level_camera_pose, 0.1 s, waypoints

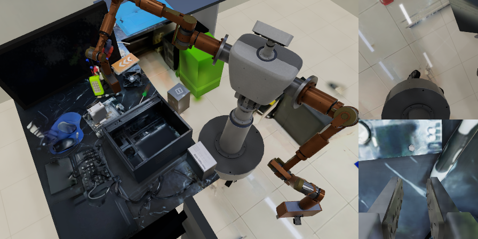R -400 1195 921, 0 100 0, -59 0 81, 15. L 504 1196 191, -7 99 -11, -100 -7 -6, 84. Base. Camera 1285, 0 86 51, 100 0 0
R400799480500600500441500581015 L626799298493599489400493494084 B500500500

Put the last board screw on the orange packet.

R397804478500600500441500581013
